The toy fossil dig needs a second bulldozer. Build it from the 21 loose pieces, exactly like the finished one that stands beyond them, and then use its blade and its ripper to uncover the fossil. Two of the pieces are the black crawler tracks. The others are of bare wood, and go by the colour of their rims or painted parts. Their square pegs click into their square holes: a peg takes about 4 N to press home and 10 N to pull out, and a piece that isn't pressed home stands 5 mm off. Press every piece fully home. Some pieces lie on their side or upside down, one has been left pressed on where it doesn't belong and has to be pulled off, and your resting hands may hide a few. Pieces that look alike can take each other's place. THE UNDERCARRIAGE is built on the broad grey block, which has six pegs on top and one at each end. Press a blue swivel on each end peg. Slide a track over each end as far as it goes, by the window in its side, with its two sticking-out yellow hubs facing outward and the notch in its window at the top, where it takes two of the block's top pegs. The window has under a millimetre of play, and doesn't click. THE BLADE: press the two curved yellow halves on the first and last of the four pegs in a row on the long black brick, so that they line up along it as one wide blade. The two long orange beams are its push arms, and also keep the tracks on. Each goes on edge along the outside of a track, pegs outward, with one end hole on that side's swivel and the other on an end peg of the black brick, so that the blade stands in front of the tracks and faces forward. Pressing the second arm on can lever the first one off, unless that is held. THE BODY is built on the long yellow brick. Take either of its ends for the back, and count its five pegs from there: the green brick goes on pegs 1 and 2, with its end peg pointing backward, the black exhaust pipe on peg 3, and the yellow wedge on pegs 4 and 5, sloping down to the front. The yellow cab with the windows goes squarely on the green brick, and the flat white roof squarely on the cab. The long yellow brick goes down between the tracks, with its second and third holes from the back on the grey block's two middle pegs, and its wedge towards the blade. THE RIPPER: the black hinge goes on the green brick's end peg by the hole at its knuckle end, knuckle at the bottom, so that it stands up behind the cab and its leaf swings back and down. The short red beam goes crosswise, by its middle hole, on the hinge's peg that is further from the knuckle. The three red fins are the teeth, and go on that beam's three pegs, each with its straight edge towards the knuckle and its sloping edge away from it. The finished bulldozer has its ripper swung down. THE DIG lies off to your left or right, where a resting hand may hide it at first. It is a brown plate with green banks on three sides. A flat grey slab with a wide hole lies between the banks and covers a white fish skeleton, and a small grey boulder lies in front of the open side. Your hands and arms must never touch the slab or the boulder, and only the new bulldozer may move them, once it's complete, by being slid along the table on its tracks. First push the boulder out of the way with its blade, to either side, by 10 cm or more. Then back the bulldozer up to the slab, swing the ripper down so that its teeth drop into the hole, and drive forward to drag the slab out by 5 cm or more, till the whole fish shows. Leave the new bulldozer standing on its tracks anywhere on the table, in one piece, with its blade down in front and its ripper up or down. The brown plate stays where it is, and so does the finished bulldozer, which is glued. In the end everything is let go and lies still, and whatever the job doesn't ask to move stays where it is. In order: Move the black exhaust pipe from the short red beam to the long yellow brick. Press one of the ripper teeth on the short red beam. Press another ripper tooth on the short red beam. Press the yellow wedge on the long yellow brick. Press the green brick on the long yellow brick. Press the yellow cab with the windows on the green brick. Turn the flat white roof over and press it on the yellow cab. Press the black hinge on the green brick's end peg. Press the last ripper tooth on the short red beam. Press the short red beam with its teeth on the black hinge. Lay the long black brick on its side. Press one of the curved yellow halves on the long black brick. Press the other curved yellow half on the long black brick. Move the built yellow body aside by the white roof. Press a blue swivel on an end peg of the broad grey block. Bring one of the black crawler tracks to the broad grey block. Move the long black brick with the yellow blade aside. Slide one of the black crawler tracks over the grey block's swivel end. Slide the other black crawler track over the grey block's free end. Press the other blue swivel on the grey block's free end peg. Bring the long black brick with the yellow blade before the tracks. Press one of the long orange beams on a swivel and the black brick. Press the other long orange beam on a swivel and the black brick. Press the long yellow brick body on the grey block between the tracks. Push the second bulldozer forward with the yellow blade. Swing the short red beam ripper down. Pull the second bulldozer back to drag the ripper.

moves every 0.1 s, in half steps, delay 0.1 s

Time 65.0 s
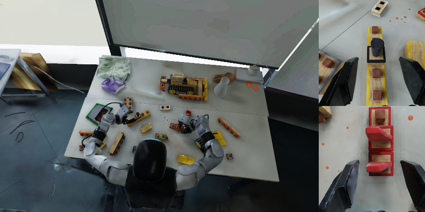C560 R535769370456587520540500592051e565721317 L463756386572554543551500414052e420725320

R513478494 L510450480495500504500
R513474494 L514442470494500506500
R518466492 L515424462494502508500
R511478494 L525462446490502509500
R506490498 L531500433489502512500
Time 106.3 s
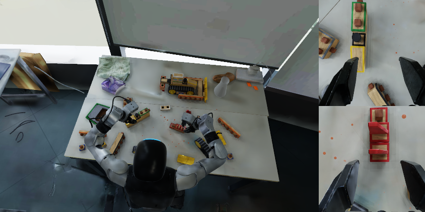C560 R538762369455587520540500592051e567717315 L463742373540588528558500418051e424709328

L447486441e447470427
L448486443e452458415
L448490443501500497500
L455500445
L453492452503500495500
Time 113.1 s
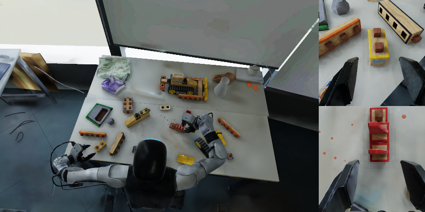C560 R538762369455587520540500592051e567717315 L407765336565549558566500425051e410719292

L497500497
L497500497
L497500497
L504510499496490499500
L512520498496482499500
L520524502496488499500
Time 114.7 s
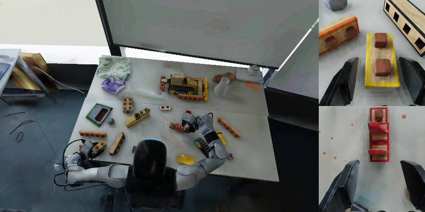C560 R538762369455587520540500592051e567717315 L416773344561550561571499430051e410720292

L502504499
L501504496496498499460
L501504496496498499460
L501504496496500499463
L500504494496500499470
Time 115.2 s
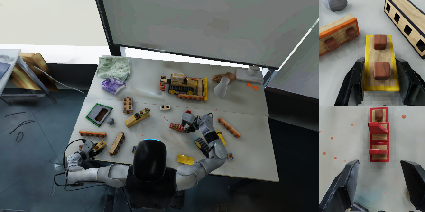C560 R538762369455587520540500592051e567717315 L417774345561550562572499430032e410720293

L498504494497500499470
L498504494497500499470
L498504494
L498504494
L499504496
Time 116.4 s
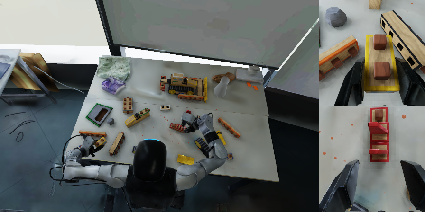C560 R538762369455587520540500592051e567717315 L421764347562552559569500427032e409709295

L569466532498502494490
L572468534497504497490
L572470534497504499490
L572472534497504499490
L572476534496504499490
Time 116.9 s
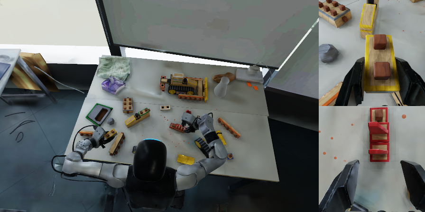C560 R538762369455587520540500592051e567717315 L436755356565550557567499425032e412699299

L572476534496504499490
L570476534496506501490
L572478534498506501490
L572480536498506501490
L572482534497506503490
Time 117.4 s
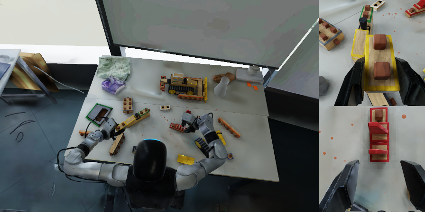C560 R538762369455587520540500592051e567717315 L451749365567550555564498424032e411701301

L572486534495506504490
L571490530496506506490
L568494529496504506490
L567502527494504506490
L568504529495506504490
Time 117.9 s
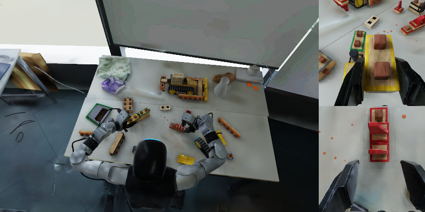C560 R538762369455587520540500592051e567717315 L468744373570549553561498421032e412714309

L560504529496506506490
L538504521497504505490
L530508515497504505490
L530510514
L532508515503506501490
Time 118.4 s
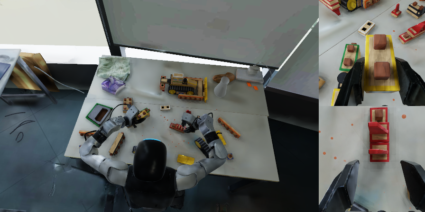C560 R538762369455587520540500592051e567717315 L479746379570552549559496419032e418720320

L527504512503506501490
L523500512504506501490
L522496510504506501490
L521496508504506501490
L523492507504506501490
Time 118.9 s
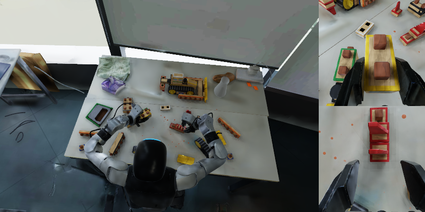C560 R538762369455587520540500592051e567717315 L483749381571553547557496418032e422723324

L523492507504506499490
L519490507504504499490
L514488504
L511484501506504500490
L510484499506504500490
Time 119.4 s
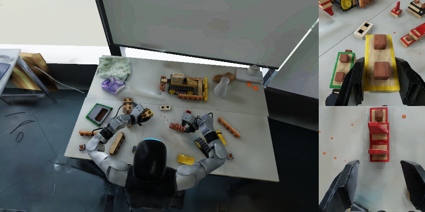C560 R538762369455587520540500592051e567717315 L485750383571553546557495418032e424723325

L510484499506504498490
L512484498504504499490
L512484498504504499490
L510484499504504499490
L512484498504504499490
L510484499504504499490
L510484499504504499490
L510484499504504499490
L510484499504504499490
L510484499504504499490
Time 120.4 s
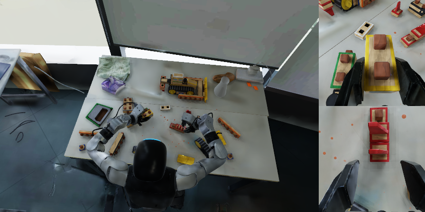C560 R538762369455587520540500592051e567717315 L485750383571553547557496418032e424723325

L508490498
L508490498
L508490498
L508490498
L508490498
L508490498
L508494498
L505496496
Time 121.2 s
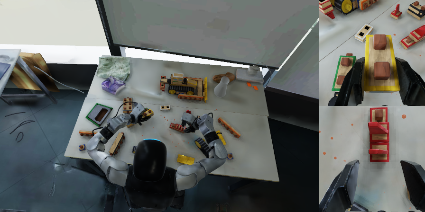C560 R538762369455587520540500592051e567717315 L485749383571552547556497417032e424723326

L504498499
L504498499
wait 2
L488500521504502501490
L478502536
L470504550507500502490
L472506543506500500490
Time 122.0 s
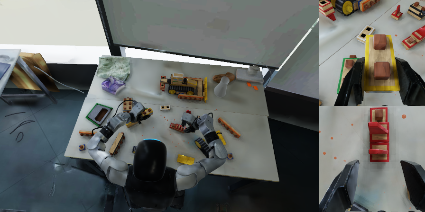C560 R538762369455587520540500592051e567717315 L484749386573551546554498416032e425723327

L481506527
L486508521
L491508518
L489510518
L489508518
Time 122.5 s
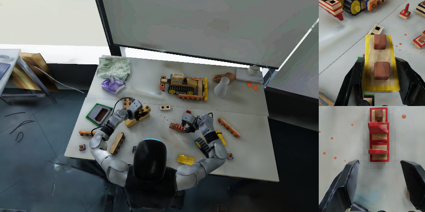C560 R538762369455587520540500592051e567717315 L481751391573550547554499416032e427723328

L490508516
L490508516
L490508516
L495506510
L496504506
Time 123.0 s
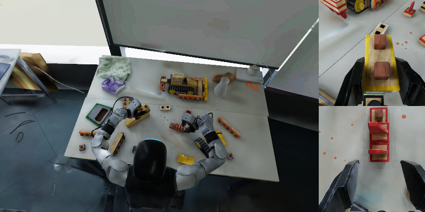C560 R538762369455587520540500592051e567717315 L479753394573550547555499416032e428724329

hold
hold
hold
hold
L504500501503500516490
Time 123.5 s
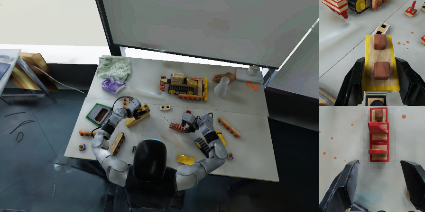C560 R538762369455587520540500592051e567717315 L479753395573550547555500416032e429724330

L506500500505500528490
L508504498507502534490
L501508497505500530490
L497510499502500520490
L497508499501500510490
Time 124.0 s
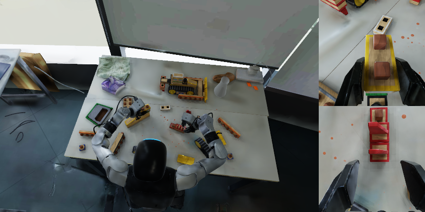C560 R538762369455587520540500592051e567717315 L480753395564560548553512416032e430721331

L496508499
L497508499
L494506500
L489504504
L484504503
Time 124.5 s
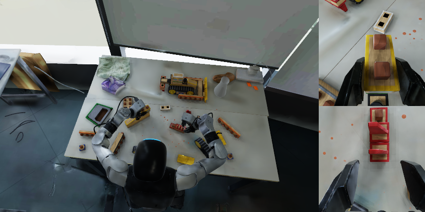C560 R538762369455587520540500592051e567717315 L480755394562561548552513416032e430721331

L480504504
L482506504503498489490
L484508503505498475490
L488506502498498467490
L490504503488498468490
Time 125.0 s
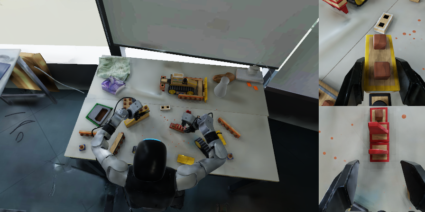C560 R538762369455587520540500592051e567717315 L478756394568555549552510415032e428724330

L496504501486496482490
L499504498492496494490
L503506495
L501506497
L499504498
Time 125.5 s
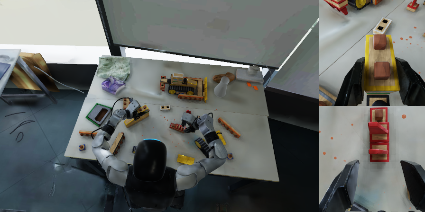C560 R538762369455587520540500592051e567717315 L477756395573550547554501416032e429725329

L499504498
L499504498
L499504498
L499504498
L499504498
L499504498
L499504498
L499504498
L499504498
L499504498
L499504498
L499504498499502498490
L493528490494500502490
L486552483487498506490
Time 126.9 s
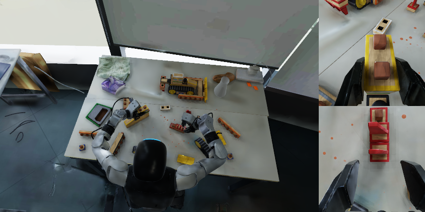C560 R538762369455587520540500592051e567717315 L477756395573550547554501416032e429725329

L479572475478496511490
L474588466471496514490
L469596457472496517490
L465606450471496522490
L468602452469496522490
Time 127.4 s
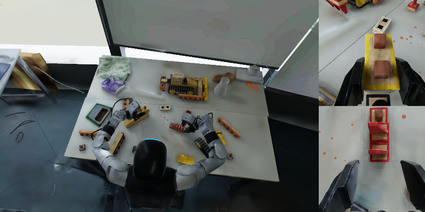C560 R538762369455587520540500592051e567717315 L477758394573549547554500416032e429726329

L466602454463496522490
L475574468473498515490
L486546482483498507490
L495518491494500502490
L503492501501500497490
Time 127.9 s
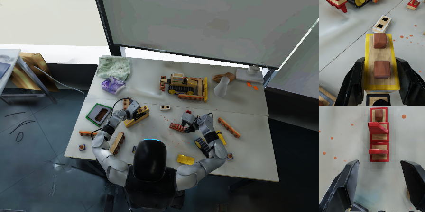C560 R538762369455587520540500592051e567717315 L477758394573550547554501416032e429726329

L503492501501500497490
L503492503501500497490
L501494502501502497521
L501496502502502499521
L501496502504500499518
L502490506
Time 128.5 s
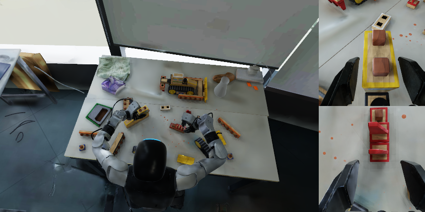C560 R538762369455587520540500592051e567717315 L477759394573551546554499416050e429726329

L502488506
L504484505506502498500
L504484505506502498500
L504484505506502498500
L502484508506502498500
L502484508506500498500
L502484508506500500500
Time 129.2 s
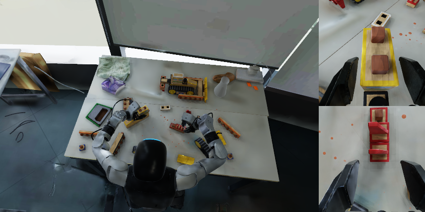C560 R538762369455587520540500592051e567717315 L477759394573552545554498416051e429726329

L502484508508500499500
L504484505506502498500
L502484508506502498500
L502484506506502498500
L501484508508500498500
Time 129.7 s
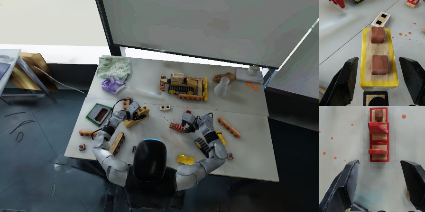C560 R538762369455587520540500592051e567717315 L477759394573552545554498416051e429726329

L502484508508500499500
L502484508508500499500
L502486506506502498500
L502486506506502498500
L500486506506500498500
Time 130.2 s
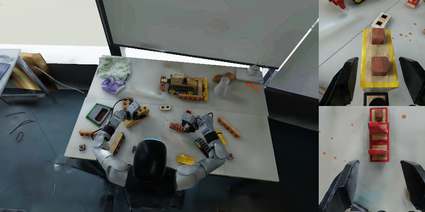C560 R538762369455587520540500592051e567717315 L477759394573551546554498416051e429726329

L502486506506500500500
L502486506506500500500
L502486506506502498500
L500486506506502498500
L500486506506500498500
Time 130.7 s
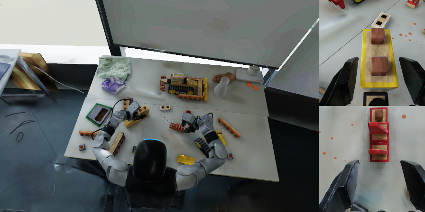C560 R538762369455587520540500592051e567717315 L477759394573552546554498416051e429726329

L502486508506500500500
L502486508506500500500
L502486506506500498500
L502484506506502498500
L502484506506502498500
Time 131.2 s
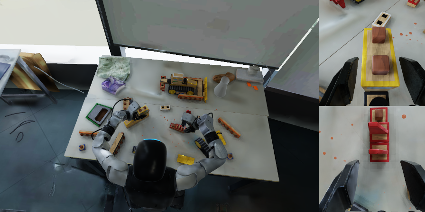C560 R538762369455587520540500592051e567717315 L477759394572552546554498416051e429726329

R497464503506512504531 L502462506506502498500
R492428507511526509531 L501440508508500498500
R480410515515536514518 L504422507506500498500
R467414521515538514500 L506418506505500496500
R461430527515540514500 L506440504
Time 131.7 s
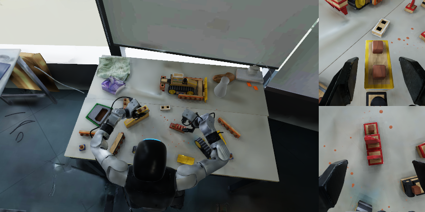C560 R536752371455584532553496584081e568715314 L477752394572552546554499416051e428723329

R457442531515540514500 L503466503505500496500
R455458536515540514500 L504478505506502498500
R454468540514540512500 L502478506508500498500
R453484544516540510500 L500482506508500498500
R457494548516542510500 L500482506508500498500
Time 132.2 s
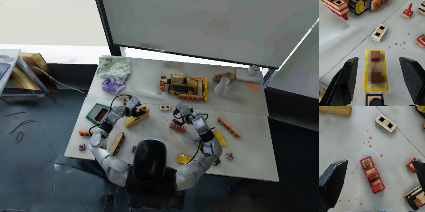C560 R525742379460574554576494565081e561720322 L477748394572552545554498416051e427720330

R457512548514540510500 L502482508505500496500
R451524549514538512500 L502482508505500496500
R459542549514538510500 L501482508508500498500
R467548553516538510500 L502480508508500498500
R482534542514530504500e479528492 L502480508508500498500
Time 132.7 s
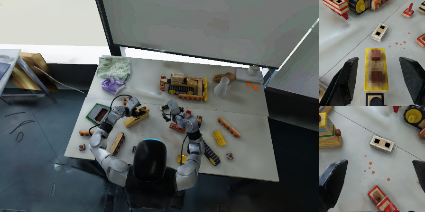C560 R514747390472565571592496540081e546732327 L477749394572552545554498416051e427720329

R481540538513526502500e484524490 L502482506508500498500
R477552533512522505500 L502480506508502498500
R468560531513522506500 L502480506505502496500
R482548529513520502500 L502482508505500496500
R484538522511514503500 L501482508508500498500
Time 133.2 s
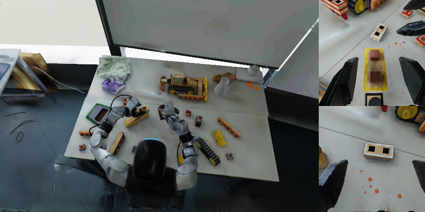C560 R511759398486558580598498519081e540739324 L477749393573552545554498416051e427720329

R490532516509510501500 L502480508508500498500
R487526513508506499500 L502482508508500498500
R486520509506504500500 L502482508508500498500
R485516507506502500500 L502482508508500498500
R487514504 L504482505506500498500
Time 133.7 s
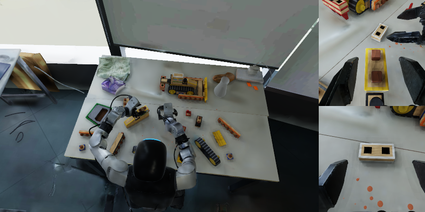C560 R511766401493555583600499509081e536743323 L477748394572552545554498416051e427720329

R485512505506500500500 L504482505506502498500
R485512505506500500500 L504482505505502496500
R482510504504500501500 L502480508507500496500
R486504502 L501482508508500498500
R485500499 L502482508508500498500
